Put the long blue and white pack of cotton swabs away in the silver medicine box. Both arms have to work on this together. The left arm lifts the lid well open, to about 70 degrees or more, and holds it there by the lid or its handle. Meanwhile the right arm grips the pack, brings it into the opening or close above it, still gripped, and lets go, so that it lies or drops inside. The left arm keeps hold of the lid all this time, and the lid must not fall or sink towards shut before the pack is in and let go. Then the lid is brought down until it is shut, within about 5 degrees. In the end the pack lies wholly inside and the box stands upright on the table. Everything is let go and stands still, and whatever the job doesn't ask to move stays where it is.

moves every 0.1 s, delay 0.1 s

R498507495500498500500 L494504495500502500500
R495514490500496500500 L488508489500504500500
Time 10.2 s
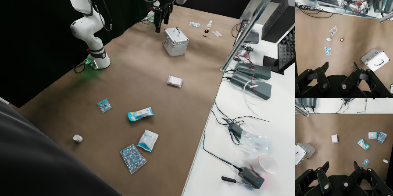C555 R519578410498600504451503413089e419529467 L647577619499600499458498409088e554530691

R491527481500493500500 L478514479499507500500
R488536473499490499500 L470518471499510500500
R483548464499487499500 L459524464498513500500
R479556459499485499500 L450527460498516501500
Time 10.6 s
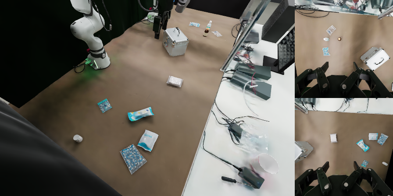C555 R517585405497600505457503410089e419530466 L641582613498600499453498412088e553529690

R476562456499483499500 L443530457497518501500
R475566454498482498500 L440531455497519501500
R475567454498481498500 L439532455496519501500
R474567454498481499500 L439532455496519501500
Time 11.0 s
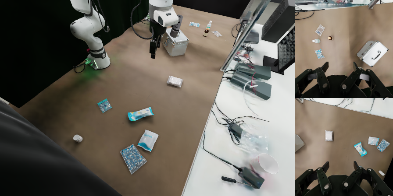C555 R510606390498600504474503403089e419530463 L624593595496600499437497422088e550529688

R475566455498481499500 L439532456496519501500
R476565454498481499500 L440531456496519501500
R477565453498481499500 L441531454497519502500
R477565453499481499500 L443532452497519502500
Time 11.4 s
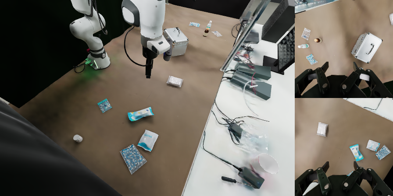C555 R502627376498600502493502400089e421532457 L605604581495600499424495436088e548530685

R478566452499481499500 L445534449497519503500
R479566452499481498500 L446536447497519503500
R481563455499482498500 L450535448497519502500
R483559458499483498500 L453533450497518502500
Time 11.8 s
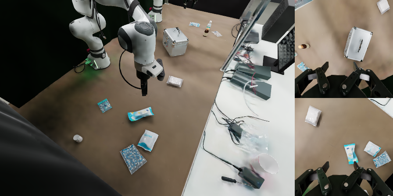C555 R495645363497600501510501400089e425537450 L589613569493600498414493449088e548531681

R487550464500485497500 L462527456498516501500
R491541468500487497500 L470521461498514500500
R496529474500490497500 L481513468498511499500
R499520479500492497500 L488508473498509499500
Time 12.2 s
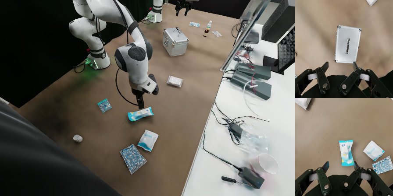C555 R488663352497600500525501403089e429543441 L573623556489599498408489463088e550534673

R504510486500494497500 L497502481499506499500
R506503491500496497500 L502499486499505498500
R507498494500498497500 L505497490499503498500
R507497496500499497500 L505496492499503498500
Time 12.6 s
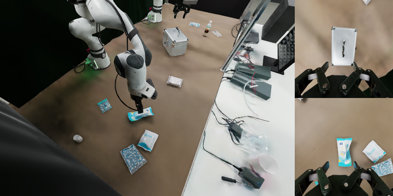C555 R487667349497600500529501404089e430545438 L571625553489599498407488466088e551536671

R507497497500499497500 L505496493499503498500
R505499497 L504496493499503498500
R503500498 L503497494
L501499496
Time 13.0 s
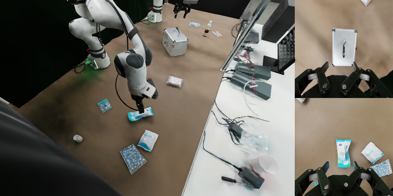C555 R489666349500600500530500405089e430545438 L572624552490599497406490468088e551536670

L501500498
hold
hold
hold
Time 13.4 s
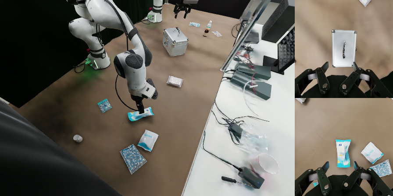C555 R489666349500600500530500405089e430546438 L572624551490599497406490469088e552537670

hold
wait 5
R501506501 L500504497500500501460
R504512501 L500509493500501503460
R506522501 L500516486499501504460
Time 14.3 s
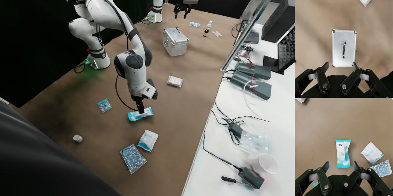C555 R489666349500600500530500405089e430546437 L572624551490599497406490469079e552537669

R508529501500501500500 L500522480498502506474
R508536501 L499529476498502507489
R507540501 L497534473497501508500
R505540500 L495536476497500507500
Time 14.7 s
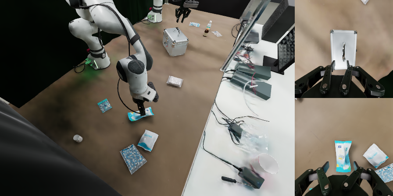C555 R491676349500600500530500405089e433550434 L573631548486599498405486471045e555540665

R504538499 L493536479497500505500
R503532499 L491531484497500504500
R503527499 L491525488497500503500
R502520499 L492518491497499502500
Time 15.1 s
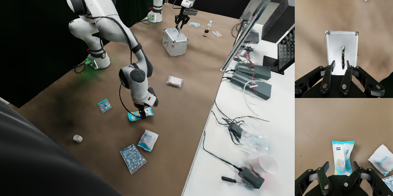C555 R492688349500600500530500405089e436555431 L572642544483598498406483472045e559545660

R502514499 L493514493497499501500
R502508500 L495509495
R502503500 L495507497
L496505498
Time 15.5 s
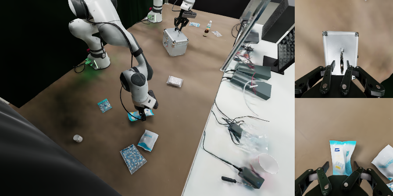C555 R492692349500600500530500405089e437557429 L571644543482598497406482472045e559546659

R502499500 L496504498
L497504498
L497504498
L496504499
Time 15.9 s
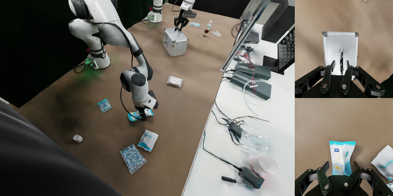C555 R492691349500600500530500405089e437557429 L571645542482598496406482472045e559546659

L497503501
L497501501
L498499501
L499498501
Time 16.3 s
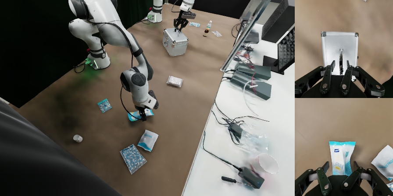C555 R492691349500600500529500404089e437557429 L571646542482598495406482472045e559546659

L499497501
L500497502
L501498502
L501498502
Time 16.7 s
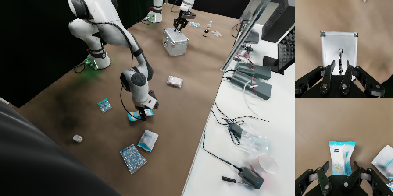C555 R492691349500600500529500404089e437557429 L570646542482598495406481472045e559546659

L501498502
L500498502
L500499502
L499500502
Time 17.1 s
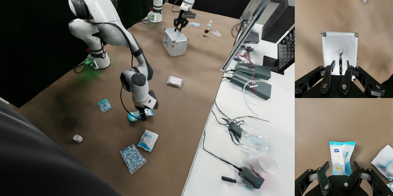C555 R492691349500600500529500404089e437557429 L571645542482598494406481471045e559546659

hold
hold
hold
hold
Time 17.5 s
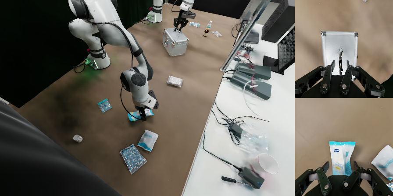C555 R492691349500600500529500404089e437557429 L570645543482598495406481471045e559545660

hold
R499500500500500501460 L501499499500500500460
R499500500500500501460 L501499500500500500460
R499500500500500501460 L501499500500500500460
R499500500500500501460 L501499500500500500472
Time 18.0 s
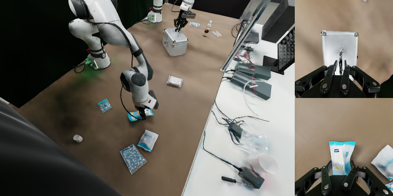C555 R492691349500600500529500404056e437557429 L570645543482598495406481471014e559545660

R499500500500500501460 L502497500500500502487
R499500500500500501460 L504495500499500503488
R499500501500500501465 L504495500499500503488
R499500501500500501465 L504495500499501502488
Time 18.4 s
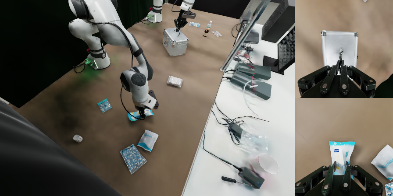C555 R492691349500600500528500404036e437557429 L570645543481598494407480471012e559545660

R499500500500500501465 L503495500
L503495500
L503495500
L503495500
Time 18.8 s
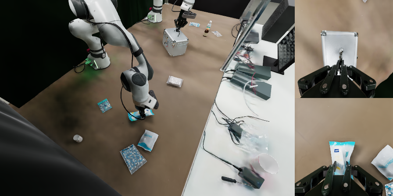C555 R492691349500600500528500404036e437557429 L570645543480598494407480471012e559545660

L503495500
L503495500
L502496500
L501497500
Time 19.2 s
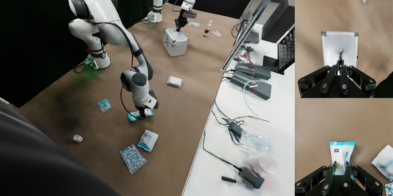C555 R492691349500600500528500404036e437557429 L571644543480598494407479471012e559545660

hold
hold
hold
hold
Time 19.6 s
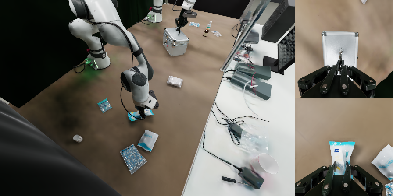C555 R492691349499600500528500404035e437557430 L572644543479598493407478472012e560545660

R501491502 L500498500
R501482504 L501497500500500501490
R502466507 L502494500500500502490
R503451511 L503493501500500503490
R504434519 L504491501499499504490
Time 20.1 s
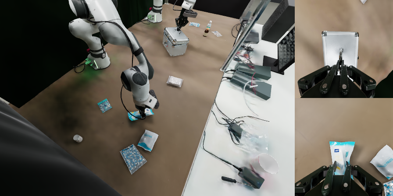C555 R493687349499600500528501404035e436555432 L572643543479598494406478472012e560545661

R504422526 L505490501499499505490
R506421543 L506489502499499506490
R506425557 L507487502499499507490
R506443567501508499490 L508486502498499507490
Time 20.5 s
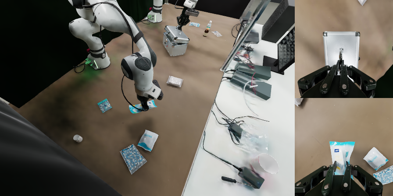C555 R497669354499600500528500404035e433547438 L574641544475597493407474473012e561545662

R506458570501516498490 L508486502498499508490
R508474577502521498490 L510487503498499509490
R510483583502523498490 L511487503498499509490
R512487589502523498490 L514487503497499510490
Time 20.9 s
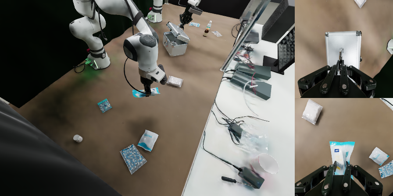C555 R502656375499600502509502400035e428537451 L579637546468594491409467474012e564545663

R515488592502523497490 L515488502497499511490
R516487591501522496490 L517490502497499512490
R516486590500522495490 L520492501497499513490
R515486589500522495490 L521496499496498514490
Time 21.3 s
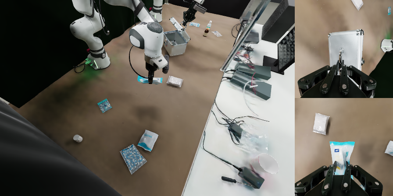C555 R509654400498600504484503401035e424533461 L585633549460591489413458475012e568545665

R515486588501522495490 L521500497496498514490
R515486587501522495490 L519507495497498512490
R516486587501523494490 L517512494497498511490
R517486587502523494490 L513514492497498510490
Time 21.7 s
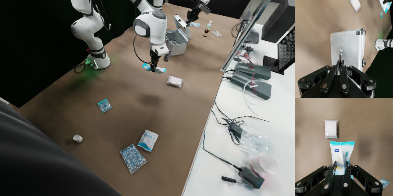C555 R516652426500600503462503408034e421529469 L592634552450586486418448476012e572548666

R516487587502523494490 L512516492498498509490
R516487586502523494490 L514517493498498508490
R516487585502523494490 L516518493498498508490
R517487585503523494490 L516519494498498508490
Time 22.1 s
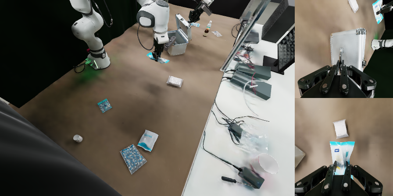C555 R523649451502600503441504419034e418528475 L595634553445582484421442477012e576550666

R517487584503523495490 L516519494498498508490
R517488583503523495490 L514518493498498507490
R518487582503523495490 L512518493498498507490
R521487581503524495490 L510517492499498507490
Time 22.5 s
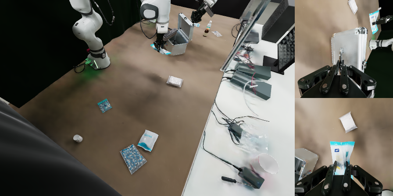C555 R528647474505600503425506434034e418528479 L599636554441579483424439478012e580553666

R524487580503524495490 L508516491499499506490
R527491571502526496490 L506515491499499506490
R530495564503528496490 L504514491499498505490
R538502563503521497490 L502513491500498504490
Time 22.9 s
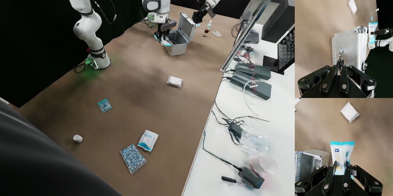C555 R534643500509600503409510461034e421529483 L602637554438576482427435479012e582556666

R545506565503513498490 L501512491500498504490
R554511567502506498490 L500505490500498503490
R560514568502502499490 L500499490500498503490
R563517562 L500499490500498503490
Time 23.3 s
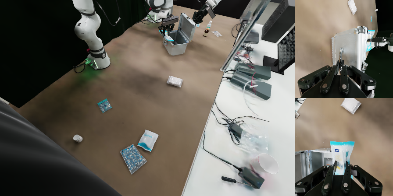C555 R546644519513599501405512471033e432534485 L602637554437576482427435480012e583556665

R563518557 L500499491500498503490
R559517545 L501501491500497503490
R554515537 L501502492500497503490
R543511527 L501503492501497503490
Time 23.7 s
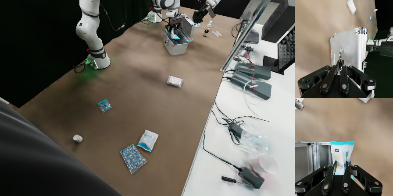C555 R560649532512599502405512471033e448543487 L602636554437576482427435480012e583556665

R534506522 L501503492501497503490
R522501515 L501503492501497503490
R513497510 L500503492501497502490
R507494506 L500503494501497501490
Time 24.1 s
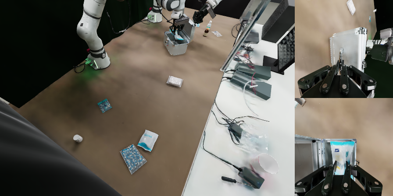C555 R570653538511599503405512472033e457551489 L602636553436574481428433480012e584557665

R503494504 L499503496
R502494504 L499503498
R500496504 L499503499
R499498503 L499503499
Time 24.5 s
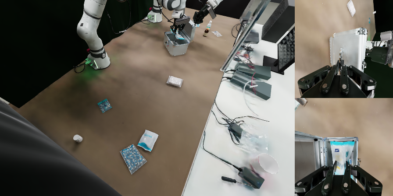C555 R571652538512599503405512472033e457552490 L602636552435574481429433478012e584558664

R499499502 L499503499
L499503499
L499503499
L499503500
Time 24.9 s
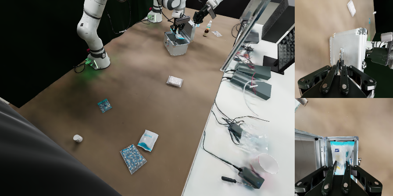C555 R571652538512599503405512472033e457552490 L602636552435574481430433478012e584558664

L500503500
L500503501
L500503501
L500503501
L500503501
L500503501
L500503502
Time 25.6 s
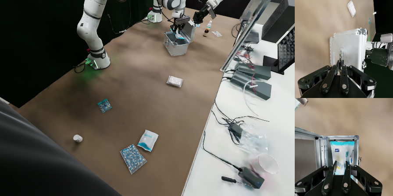C555 R571652539512599503405512471033e457552490 L602636551436574480429433478012e584558664

L500503502
L500503503
R501506500 L500503503
R503513500 L500503503
R505522502500500501490 L500503503
R508531502 L500503503
R512540504500500501490 L500503503
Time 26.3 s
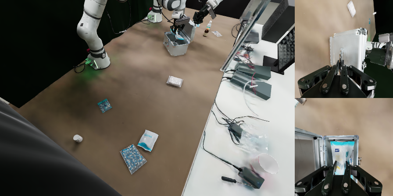C555 R570655538510599503405510471032e459554490 L602636551436574480429433478012e584558664

R517545505 L500503503
R519548506500500500490 L500503503
R520549507 L500503503
R518546507 L500503503
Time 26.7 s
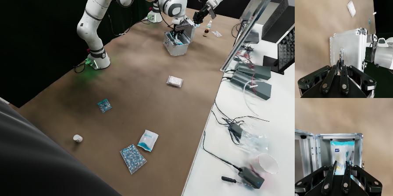C555 R572668538507600503404507471032e464560490 L602636551436574480429433478012e584558664

R516542507 L500503503
R514535506499500497490 L500503503
R512530505499500497490 L500503503
R510522504499500497490 L500503503
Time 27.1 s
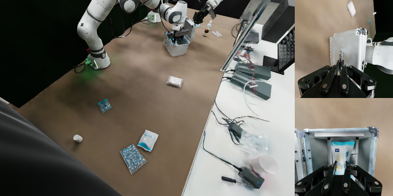C555 R574678539506600504404507471032e468567491 L602636551436574480429433478012e584558664

R509518503499500497490 L500503503
R509512503499500497490 L500503503
R509508503499500497490 L500503503
R508505503499500496490 L500503503
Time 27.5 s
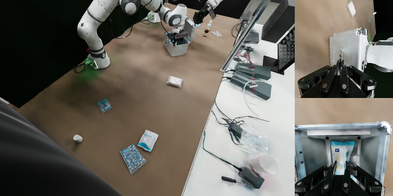C555 R574682539506600504404507471032e469569492 L602636551436574480429433478012e584558664

R508505503499500496490 L500503503
R507505503498500497490 L500503503
R506506502498500497490 L500503503
R505505503 L500503503
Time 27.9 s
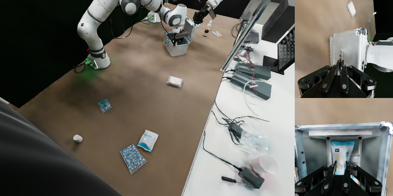C555 R575682539507600503405508471032e469570492 L602636551436574480429433478012e584558664

R504504503 L500503503
R503502501 L500503503
R502500499 L500503503
R501499498 L500503503
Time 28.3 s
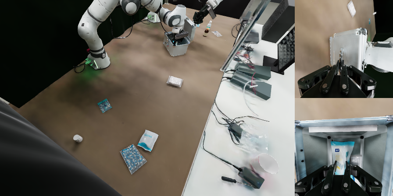C555 R576684540509600503405509471032e469570494 L602636551436574480429433478012e584558664

L500503503
L500503503
L500503503
L500503503
R499500500500500500519 L500503503
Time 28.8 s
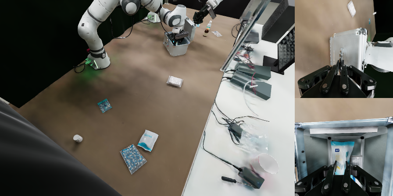C555 R576683540509600502405510471032e469570494 L602636551436574480429433478012e584558664

R499500500500500500519 L500503503
R499500500501500501519 L500503503
R499500500501500501511 L500503503
L500503503
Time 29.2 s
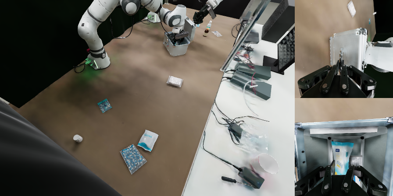C555 R576683540509600502405510471051e469570494 L602636551436574480429433478012e584558664

L500503503
L500503503
L500503503
R498500501 L500503503
R498500502 L500503503
R498500502 L500503503
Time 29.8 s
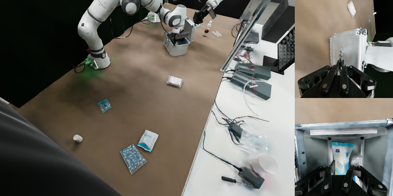C555 R576683540509600503405510472050e469570493 L602636551436574480429433478012e584558664

R498500501 L500503503
L500503503
L499503503
L499503503
L499503503
L499503503
L499503503
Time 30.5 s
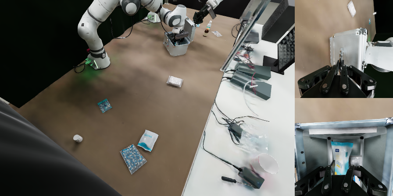C555 R576683540509600503404509472050e469570493 L602636551436574480429433478012e584558664

L499503503
L499503503
L499503503
L499503503
L499503503
L499502503
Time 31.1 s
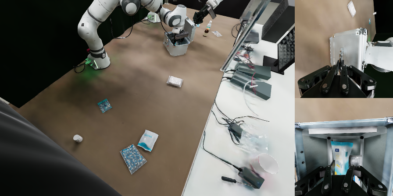C555 R576683540509600503405509472050e469570493 L602636551436574480429433478012e584558664

R500490500 L499502503
R500481500 L499502503
R500465500 L499502503
R498451498 L499502503
R494434497499500498500 L499502503
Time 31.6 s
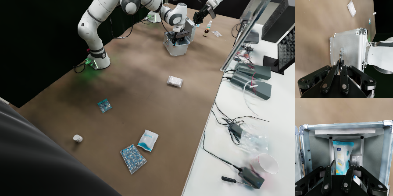C555 R577679541508600504405509472050e469569493 L602636551436574480429433478012e584558664

R490422495500500496500 L499502503
R480416493500500494500 L499502503
R469415489500500494500 L499502503
R448426482499500495500 L496494502
